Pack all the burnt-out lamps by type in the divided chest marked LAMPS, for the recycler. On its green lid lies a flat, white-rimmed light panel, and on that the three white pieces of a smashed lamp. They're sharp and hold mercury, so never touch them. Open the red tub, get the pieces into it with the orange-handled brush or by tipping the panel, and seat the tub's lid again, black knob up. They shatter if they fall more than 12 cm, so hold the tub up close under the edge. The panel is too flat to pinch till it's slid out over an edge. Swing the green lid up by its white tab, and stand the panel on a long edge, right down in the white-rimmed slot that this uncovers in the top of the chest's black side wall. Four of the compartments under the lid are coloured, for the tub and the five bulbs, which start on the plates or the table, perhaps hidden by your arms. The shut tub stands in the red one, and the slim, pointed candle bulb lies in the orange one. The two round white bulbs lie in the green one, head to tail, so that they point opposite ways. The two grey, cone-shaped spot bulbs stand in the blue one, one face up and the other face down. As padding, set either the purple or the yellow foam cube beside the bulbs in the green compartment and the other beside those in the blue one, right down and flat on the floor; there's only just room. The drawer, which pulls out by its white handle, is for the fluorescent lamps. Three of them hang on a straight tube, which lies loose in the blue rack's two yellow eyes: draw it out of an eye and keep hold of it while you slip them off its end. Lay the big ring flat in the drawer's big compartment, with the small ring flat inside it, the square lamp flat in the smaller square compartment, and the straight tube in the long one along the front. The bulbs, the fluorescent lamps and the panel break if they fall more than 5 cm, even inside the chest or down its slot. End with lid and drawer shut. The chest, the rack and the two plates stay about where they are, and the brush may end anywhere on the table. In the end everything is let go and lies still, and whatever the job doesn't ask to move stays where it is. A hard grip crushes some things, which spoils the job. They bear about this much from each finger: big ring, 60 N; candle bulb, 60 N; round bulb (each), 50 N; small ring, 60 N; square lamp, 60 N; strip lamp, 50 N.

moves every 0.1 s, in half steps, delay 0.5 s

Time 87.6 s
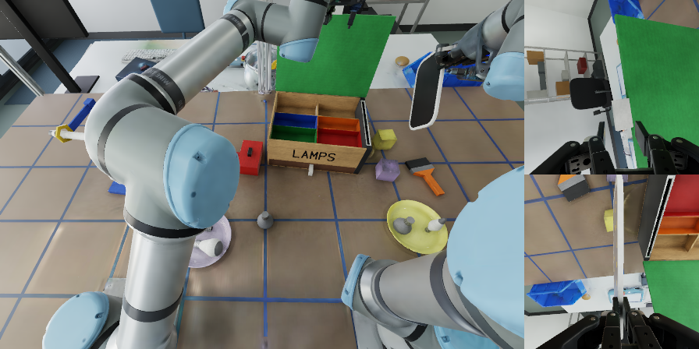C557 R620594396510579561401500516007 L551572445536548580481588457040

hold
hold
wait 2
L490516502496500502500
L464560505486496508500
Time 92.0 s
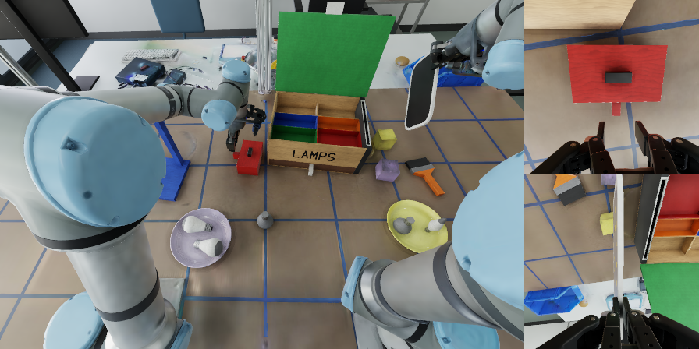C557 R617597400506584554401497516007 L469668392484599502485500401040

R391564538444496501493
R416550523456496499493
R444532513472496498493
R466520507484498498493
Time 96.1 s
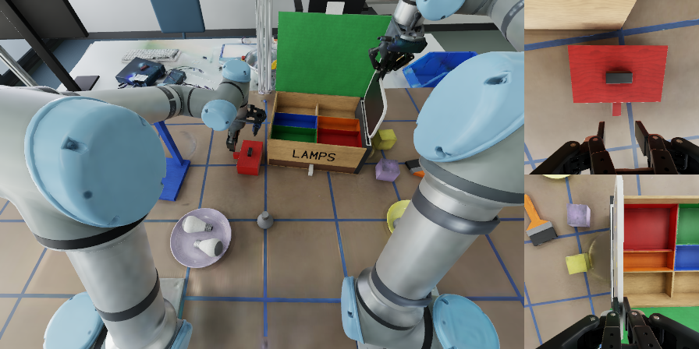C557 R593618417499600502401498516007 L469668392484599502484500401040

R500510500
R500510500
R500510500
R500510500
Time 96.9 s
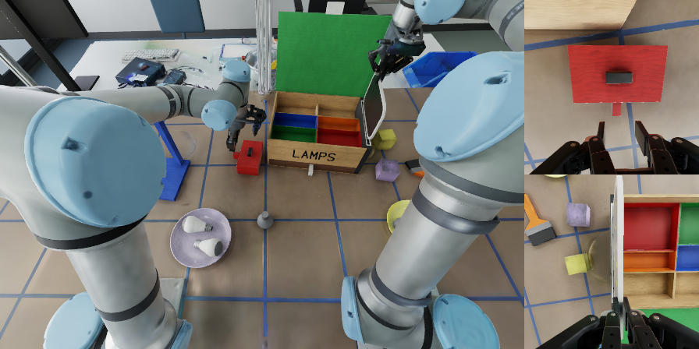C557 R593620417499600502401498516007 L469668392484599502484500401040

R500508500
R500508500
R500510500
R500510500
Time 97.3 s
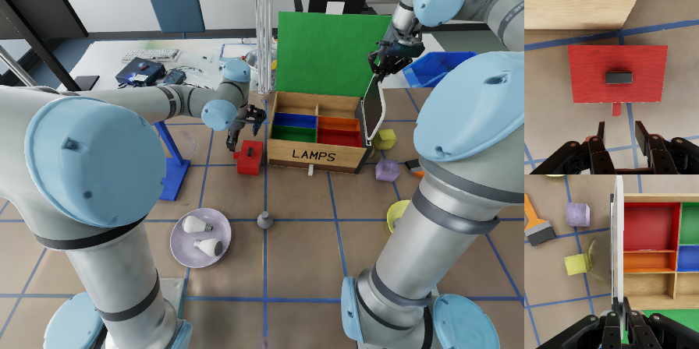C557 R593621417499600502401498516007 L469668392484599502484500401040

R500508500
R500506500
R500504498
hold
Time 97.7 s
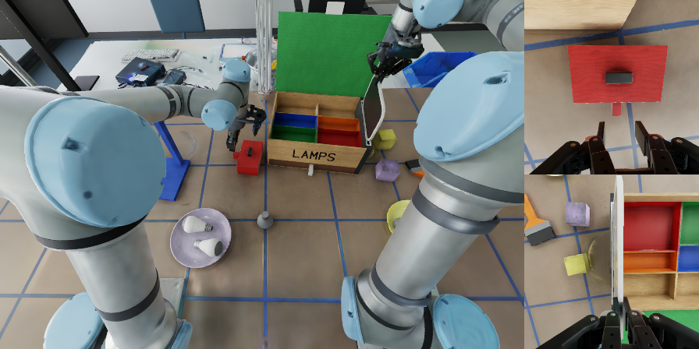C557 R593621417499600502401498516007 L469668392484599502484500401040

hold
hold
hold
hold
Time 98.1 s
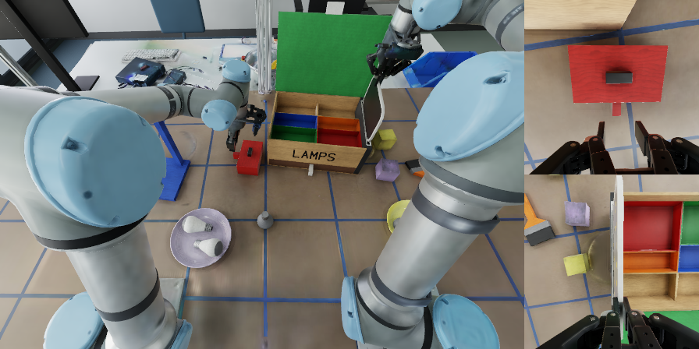C557 R593622417499600502401498516007 L469668392484599502484500401040

R500510500
R500522500
R500532500
R500540500
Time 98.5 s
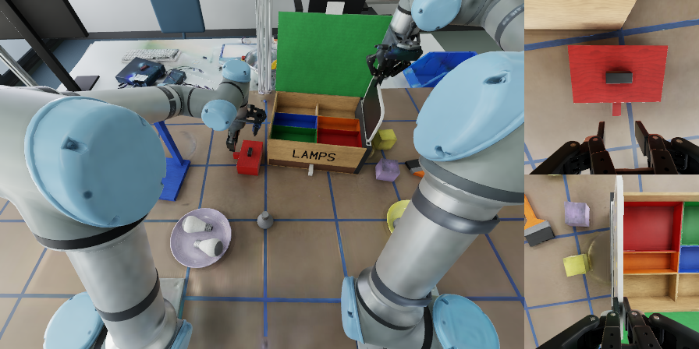C557 R593623417499600502401498515007 L469668392484599502484500401040

R500546500
R500544502
R500546502
R500548502
R500550500
R500552500
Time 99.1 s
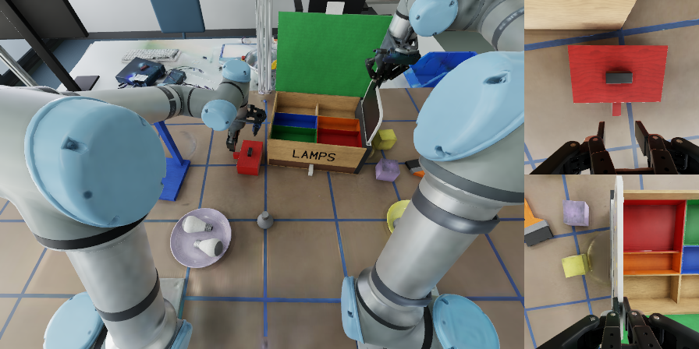C557 R593626417499600502401498515007 L469668392484599502484500401040

R500552500
R500548500
R500548500
R500548500
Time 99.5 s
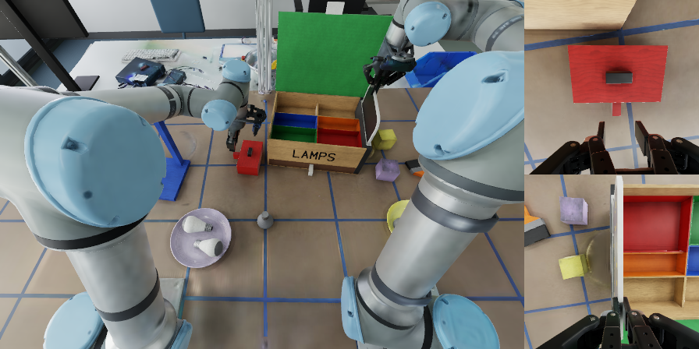C557 R593631417499600502401498515007 L469668392484599502484500401040

R500550500
R500550500
R500552500
R500548500
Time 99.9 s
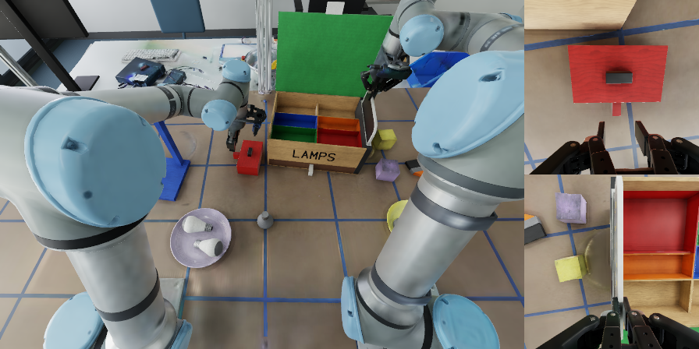C557 R593637417499600502401498515007 L469668392484599502484500401040

R500542500
R500538500
R500530500
R500526500
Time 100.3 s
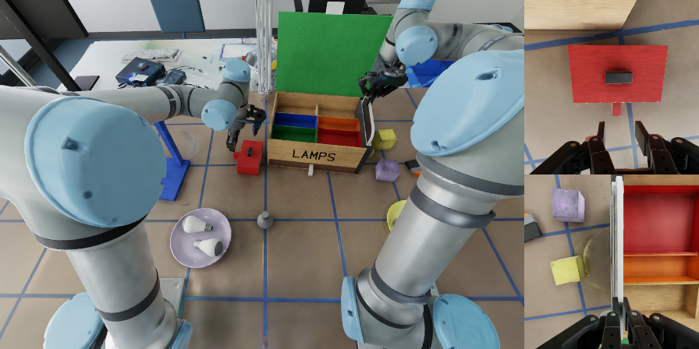C557 R593642417499600502401498515007 L469668392484599502484500401040

R500518500
R500512500
R500508500498502500523
R500506500498502500523
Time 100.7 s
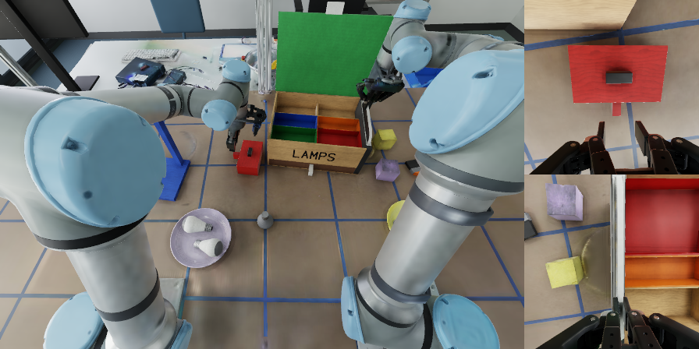C557 R593647417499600502401498515007 L469668392484599502484500401040

R500504500498502500523
R500502500498500500523
R500500502500500500513
hold
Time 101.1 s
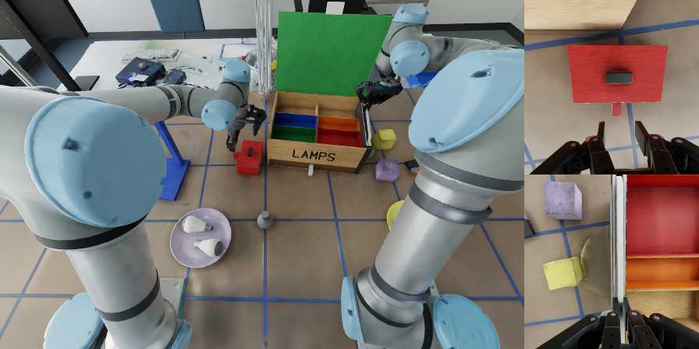C557 R593649417499600502401498515007 L469668392484599502484500401040

hold
hold
hold
hold
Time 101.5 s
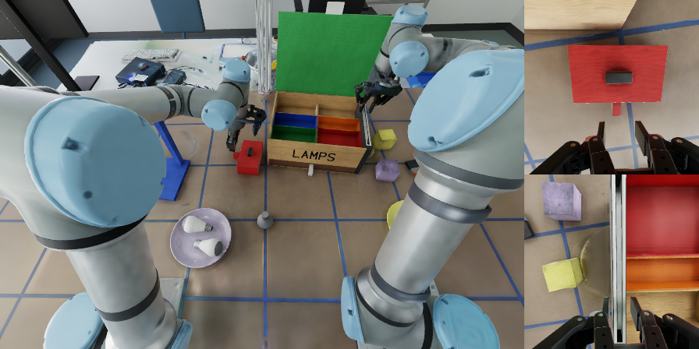C557 R593650416498600502401498516030 L469668392484599502484500401040

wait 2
R500462500
R500424498
R500410492500516500520
R502406488498532500520
R502432488498532500520
R502454490498526500520
R502474494500516500507
R502486496500508500500
R502492498
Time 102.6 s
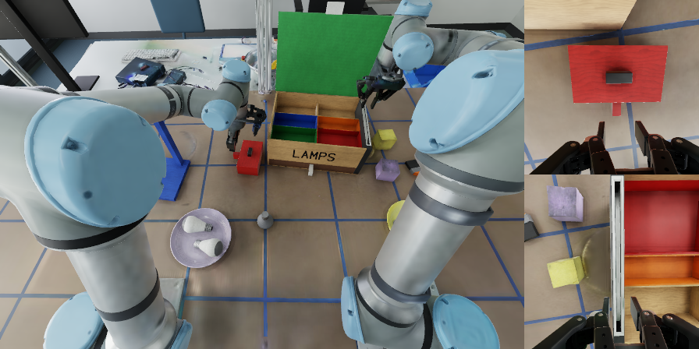C557 R593644417499600502402498517030 L469668392484599502484500401040

R502496498
R502498498
hold
hold
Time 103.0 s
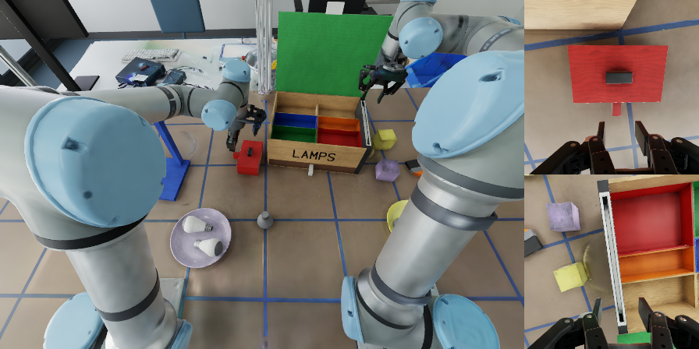C557 R593638415499600501404498528050 L469668392484599502484500401040

hold
R506500494
R520500476500504500500
R541498445500508500500
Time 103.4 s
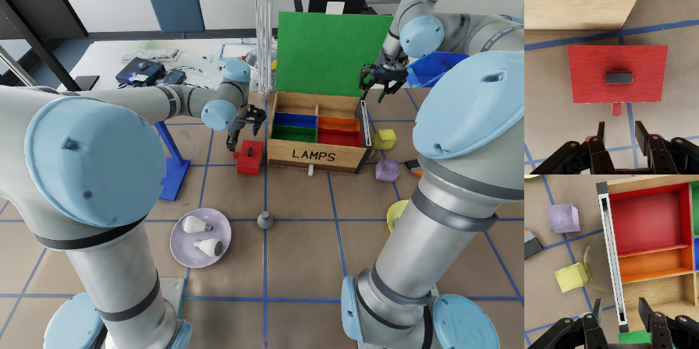C557 R593637415499600501404498530050 L469668392484599502484500401040

R564498409500514500500
R584500369500520500500
R597506330500524500500
R600516294498528500500
R596528264498532500500
R571528311498526500500
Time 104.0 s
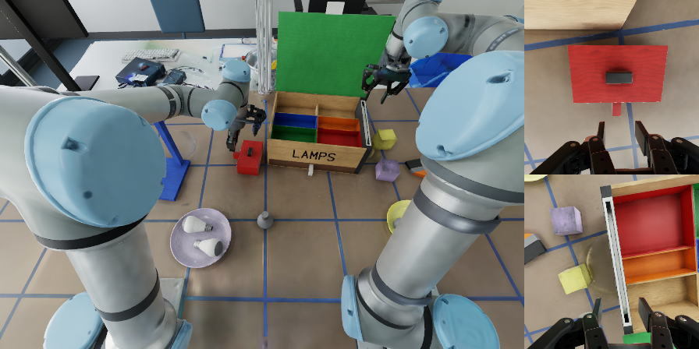C557 R596636412499600501405498531050 L469668392484599502484500401040

R559540297498528498500
R544554283498530498500
R532570261498532498500
R521560308500526500500
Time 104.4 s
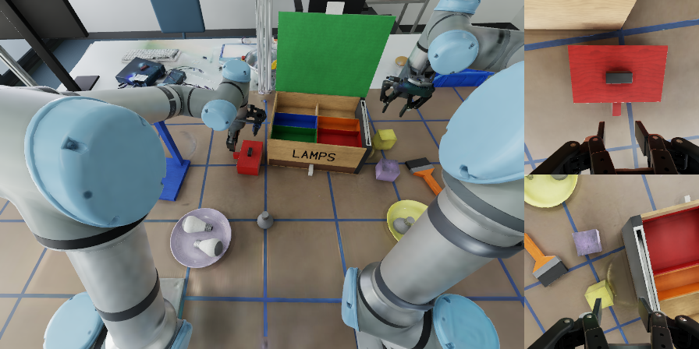C557 R607637394499600501408498540050 L469668392484599502484500401040

R507574304500526500500
R493584308500526500500
R481596306500528500500
R471602312498528500500
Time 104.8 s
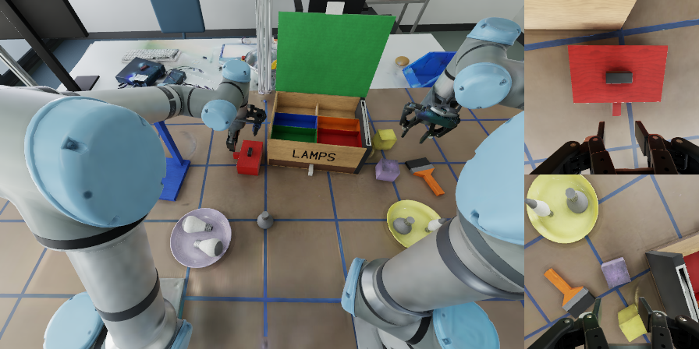C557 R615641368499600501414499551050 L469668392484599502484500401040

R465600333498526500500
R466588365498522500500
R472568400500516500500
R481546436500510500500
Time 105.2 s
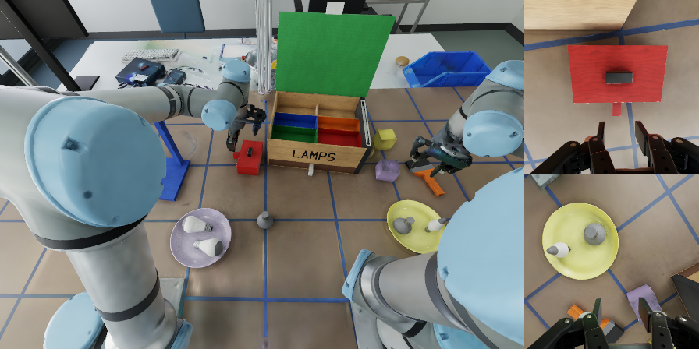C557 R617648347500600500420499559050 L469668392484599502484500401040

R489528464
R494516482
R496508492
R498504496
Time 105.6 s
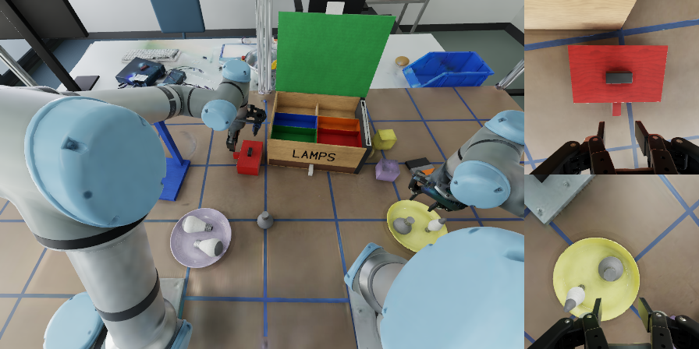C557 R613660323500600500428500569050 L469668392484599502484500401040

hold
hold
hold
hold
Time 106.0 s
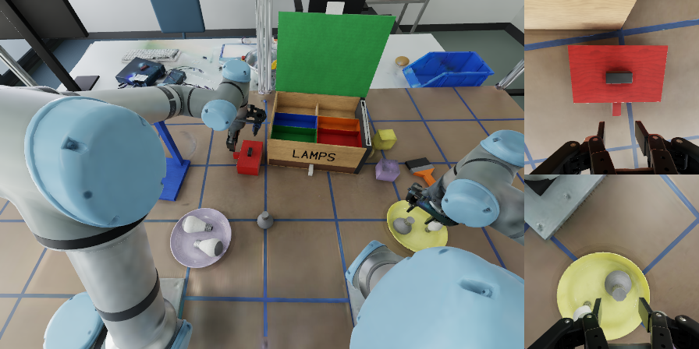C557 R612665317500600500430500571050 L469668392484599502484500401040

L500512500
L502524500
L502536500
L502546500
L502542500
L502544500
L502546498
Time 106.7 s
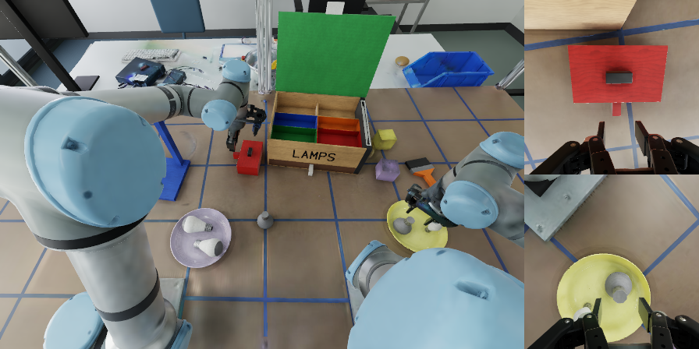C557 R611665317500600500430500571050 L469668392484599502484500401040

L502548498
L502550498
L500546498
L500540498
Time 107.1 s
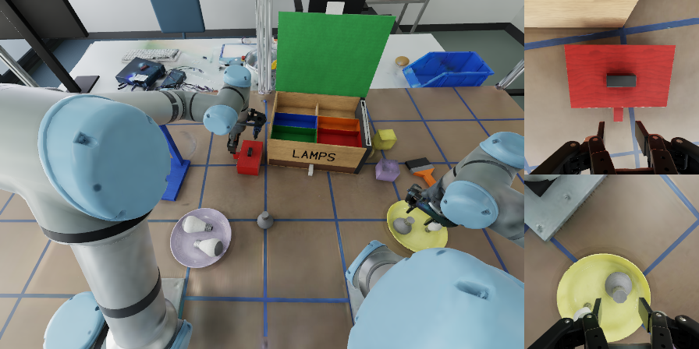C557 R611665317500600500430500571050 L469672392484599503484500401040

L500534498
L500528498
L500524500
L500516500
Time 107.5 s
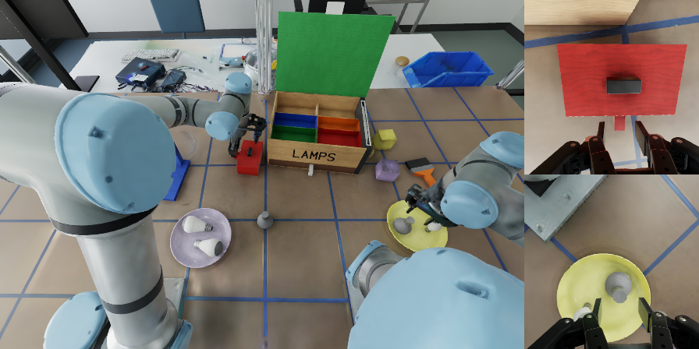C557 R611665317500600500430500571050 L469677392484599503484500401040

L500512500
L500508498500502500460
L500506498500502500460
L500504498500502500460
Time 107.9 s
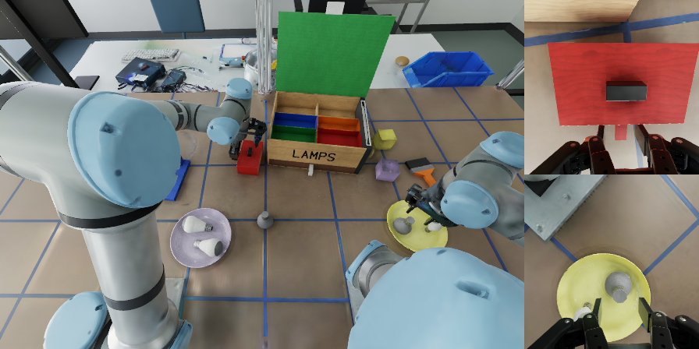C557 R611665317500600500430500571050 L469681392484599503484500401040

hold
L500502500500500500469
L500502500500500500483
L500502500498500500485
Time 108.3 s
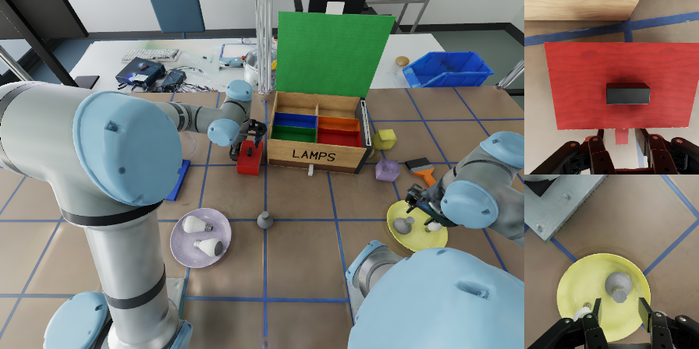C557 R611665317500600500430500571050 L469683392484599503484500401040

L500502500498500500485
L500502500498500500485
hold
hold
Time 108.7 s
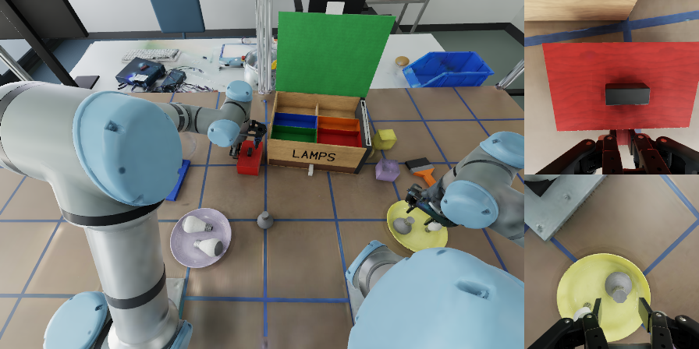C557 R611665317500600500430500571050 L469683392484599503484500401015

hold
hold
L500458500
L500414500
L500370500500506500490
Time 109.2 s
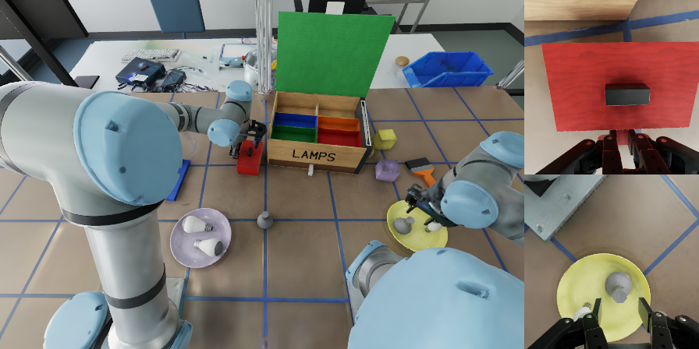C557 R611665317500600500430500571050 L469683392484599502484500401015

L500336504502512500490
L502322502502520500490
L502360502502518500490
L502356500502524500490
L500352500502526500490
L500338500502530500490
L500368500500524500490
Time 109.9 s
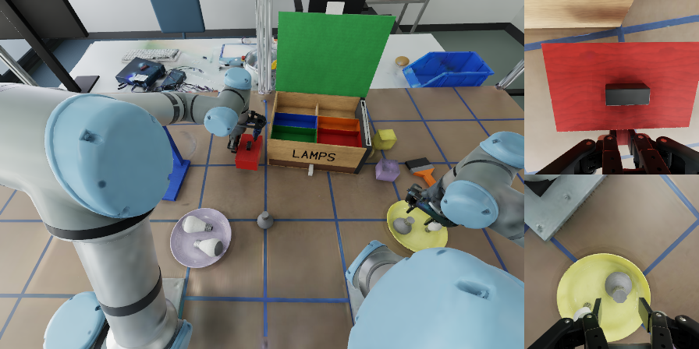C557 R611665317500600500430500571050 L469671392484599502482499402015

L500404500500518500490
L500442500500510500490
L500468500
L502482502
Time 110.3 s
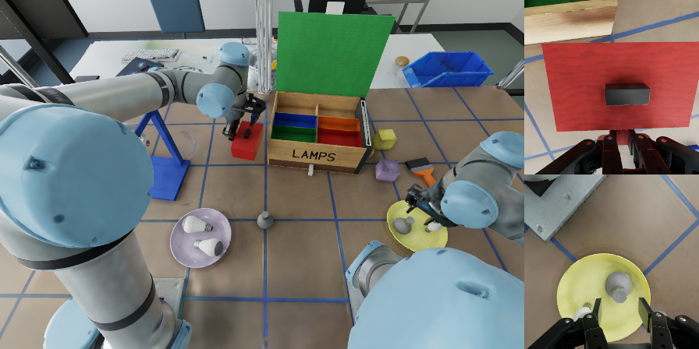C557 R611665317500600500430500571050 L469654392484599504472499404015

L502488502
L502492502
L500494500
hold
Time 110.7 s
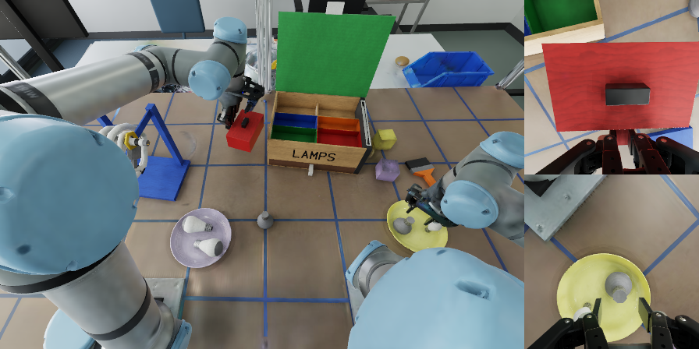C557 R611665317500600500430500571050 L469641392485599505464499407015

hold
hold
hold
hold
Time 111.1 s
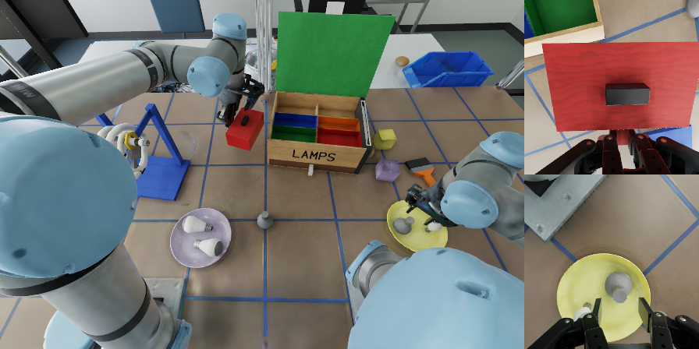C557 R611665317500600500430500571050 L469640392485599505464499407015

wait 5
L508500506500504498490
L530496519500514498490
L567490539500528498490
L613484562500548498490
L659480577498566498490
L703480584498582498490
L743484584498596498490
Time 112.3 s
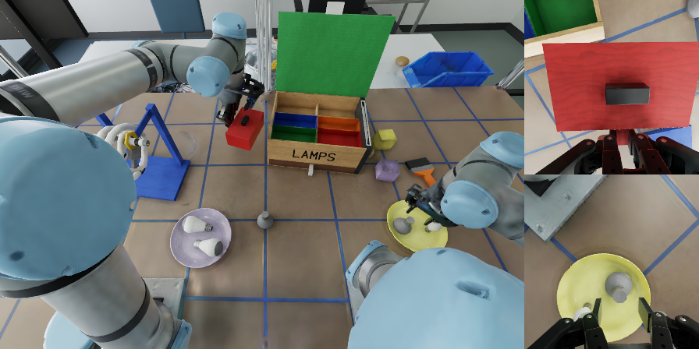C557 R611665317500600500430500571050 L470639392485599505463500407015

L699490563498578498490
L721494552500584500490
L739502536500590500490
L768508521500602500490
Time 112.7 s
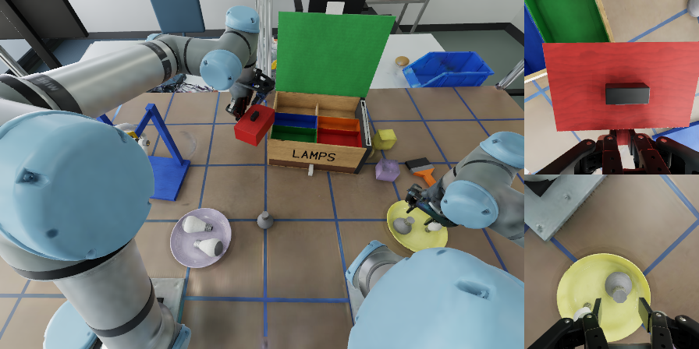C557 R611665317500600500430500571050 L481638399487599508448500415015

L716508510500582500490
L724514494500584500490
L722518478502584500490
L723524466502586500490
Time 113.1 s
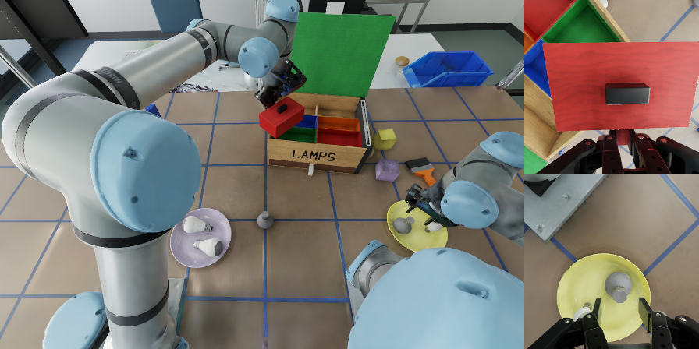C557 R611665317500600500430500571050 L507636408491599511421500438015

L713526456502582500490
L683526453502572500490
L639520458502554500490
L591514468502536500490
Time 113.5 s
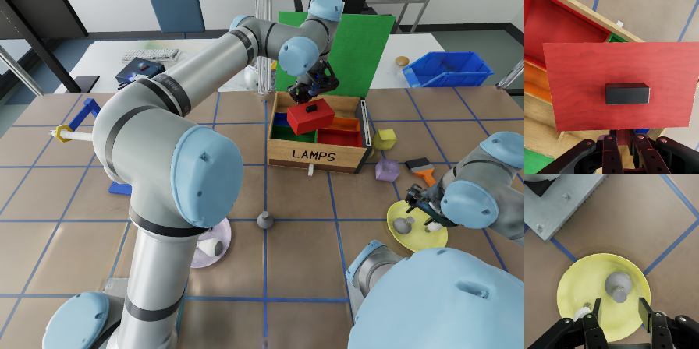C557 R611665317500600500430500571050 L535637410496599513404500471015

L554510479502520500490
L528506490500510500490
L514504494
L508502498
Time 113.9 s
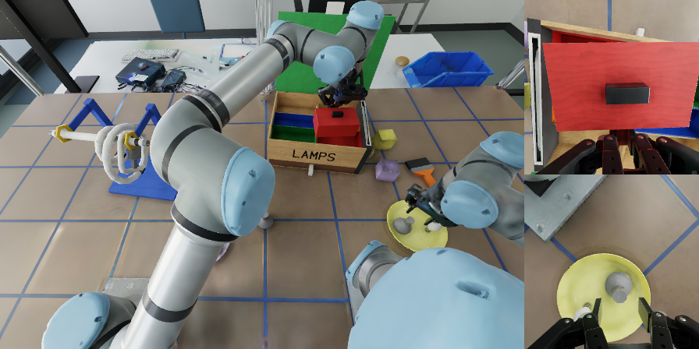C557 R611665317500600500430500571050 L560640406501599515400500504015

L504502498
hold
hold
hold
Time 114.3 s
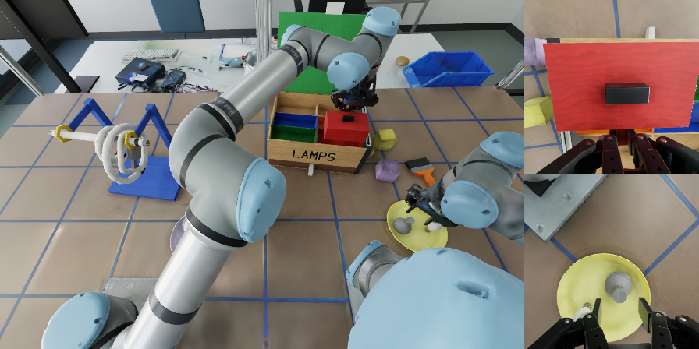C557 R611665317500600500430500571050 L568641403503599515401500515015

hold
hold
L500512500
L500524500
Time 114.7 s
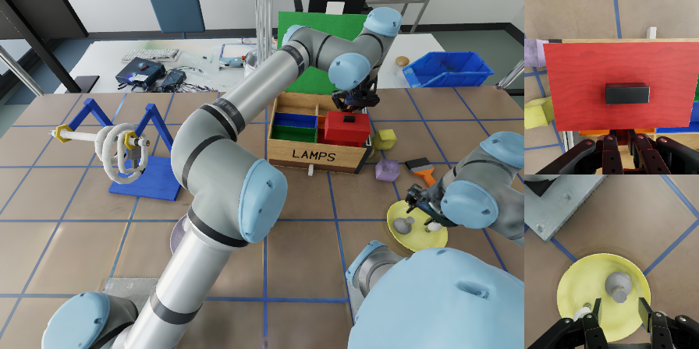C557 R611665317500600500430500571050 L569641403503599515401500516015

L500536498
L498542498
L498544498
L498542498
L500538498
L500538500
L500538500
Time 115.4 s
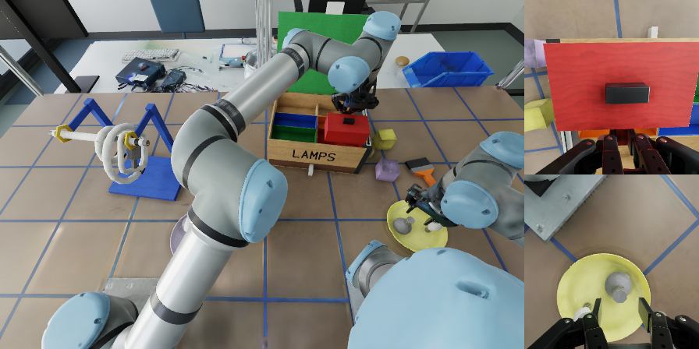C557 R611665317500600500430500571050 L569644402503599515401500516015

L500540500
L500544500
L498546500
L498548500
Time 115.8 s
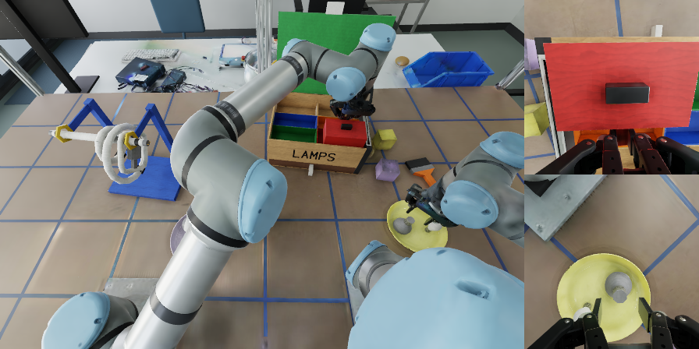C557 R611665317500600500430500571050 L569650402502599515401500516015

L498546500
L498542500
L498536500
L498528500
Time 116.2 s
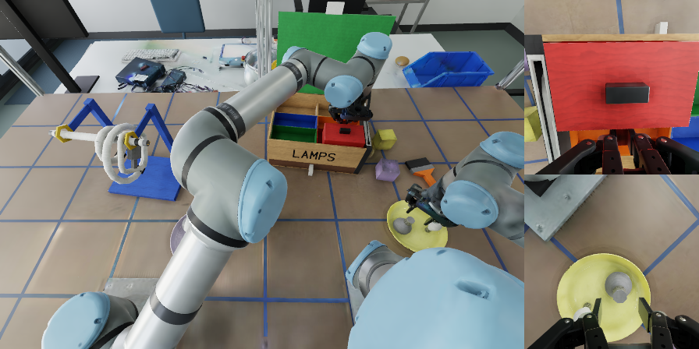C557 R611665317500600500430500571050 L569654402503599515401500516015

L498524502
L498516502
L498512502
L498508502500500502514
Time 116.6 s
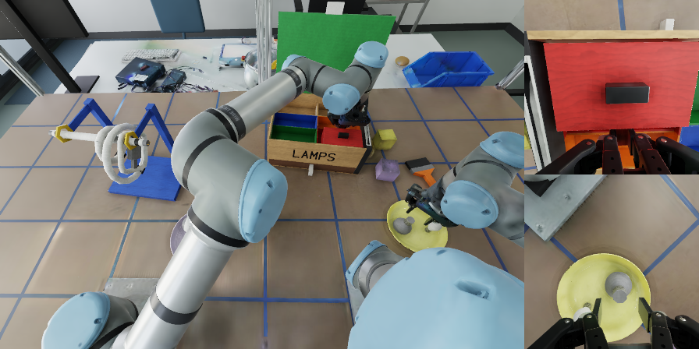C557 R611665317500600500430500571050 L569660402503599515401500516015

L498504502500500502514
L498502502500500500514
L498500500500500500514
L500500500500500500512
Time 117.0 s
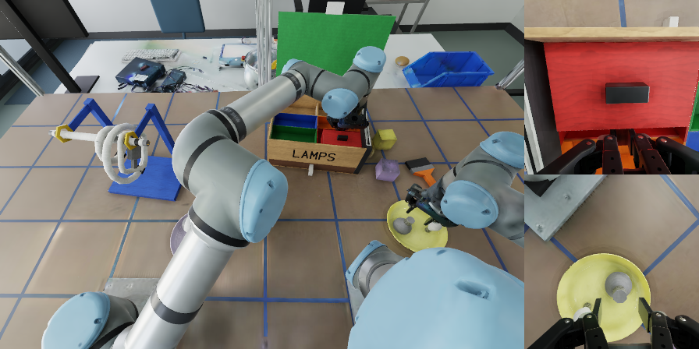C557 R611665317500600500430500571050 L569662402503599515401500516015

hold
hold
hold
hold
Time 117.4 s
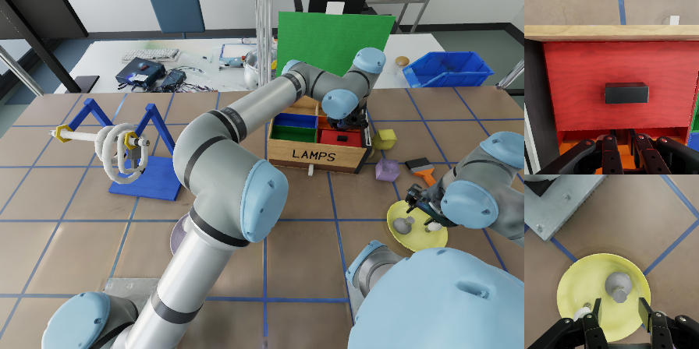C557 R611665317500600500430500571050 L569663402502599515401500516022

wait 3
L500474500
L500446500
L500420500
L500398500
L496400498500484498540
L490408494500468498540
L492432494500470498540
L492454494500476498540
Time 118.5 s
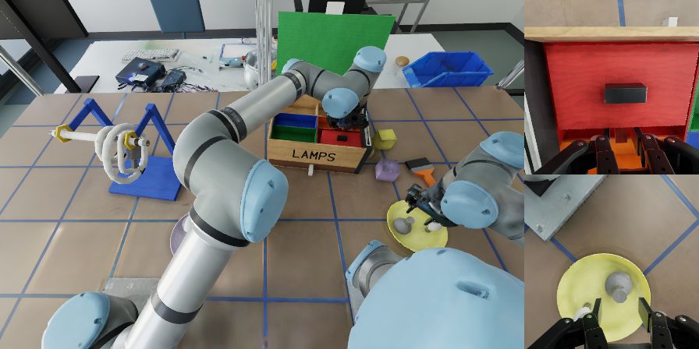C557 R611665317500600500430500571050 L569661402502599515401500516028

L496470496500486498539
L498482498500492498525
L500488500500496498510
L500490500500498500508
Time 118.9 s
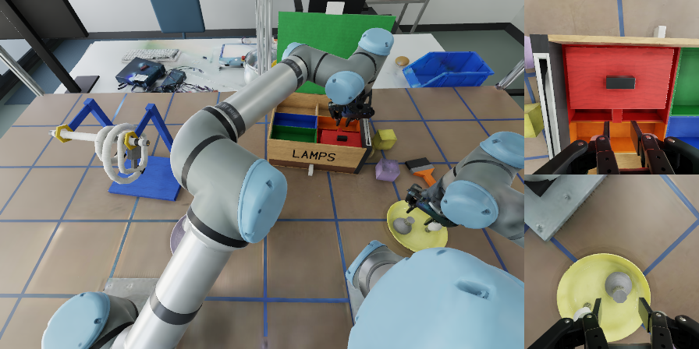C557 R611665317500600500430500571050 L568651402502599514401500511033

L500492500
L500496500
hold
hold
